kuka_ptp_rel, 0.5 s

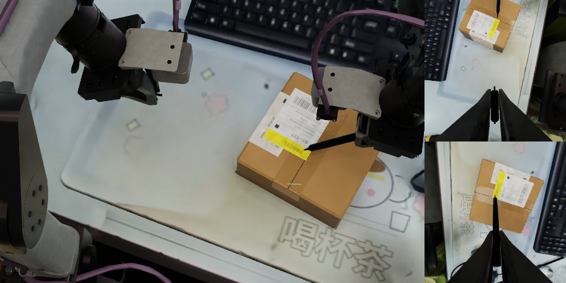R joints 24 100 81 -68 -14 -73, 288 -58 139, -3 25 -97, 99 12 0, 9. L joints 14 84 65 -74 28 93, 247 212 154, 8 -46 -88, -98 -20 2, 13. Camera -107 -2 881, 40 15 -91, 34 -94 0

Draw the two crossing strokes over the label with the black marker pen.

R: PTP_REL {A1 -0.68, A2 0.72, A3 -0.56, A4 0.00, A5 0.01, A6 0.28}
R: GRIP(0.0)
L: GRIP(0.0)
